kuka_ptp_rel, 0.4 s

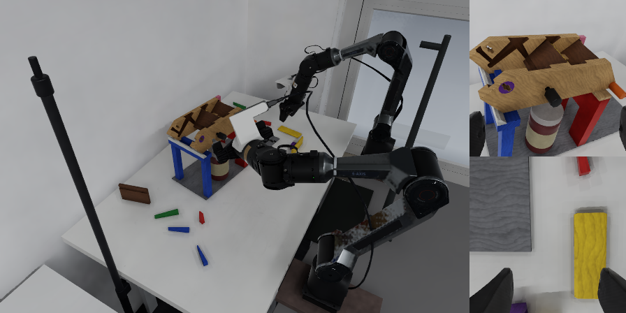R joints 5 92 -58 2 45 14, 334 -261 96, 25 3 -97, -19 -98 -8, 56. L joints 14 61 -43 -82 52 81, 310 201 295, 76 -59 -29, -55 -81 21, 88. Camera -27 787 775, 38 -68 -63, -87 -49 0

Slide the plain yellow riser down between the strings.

R: PTP_REL {A1 -0.91, A2 -0.54, A3 1.85, A4 -0.78, A5 0.41, A6 -1.08}
R: GRIP(56.0)
L: GRIP(88.0)
